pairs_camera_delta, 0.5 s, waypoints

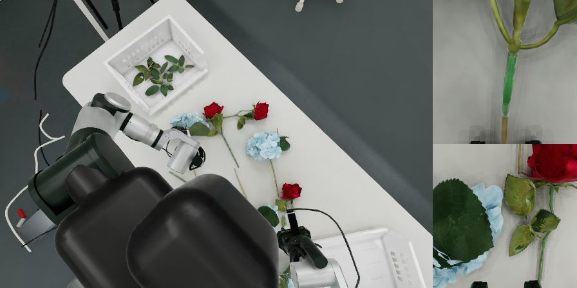R 264 320 878, -2 -12 99, 98 -21 -1, 23. L -111 54 1042, -2 8 100, 98 -22 4, 24. Camera 1056, 0 -18 -98

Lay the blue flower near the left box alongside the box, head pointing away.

R: position x=+23 y=+21 z=-6 rotation rx=-0.2 ry=-0.2 rz=+1.8 grip=+1 | L: position x=+0 y=+2 z=+0 rotation rx=-0.2 ry=+0.0 rz=+0.1 grip=-3
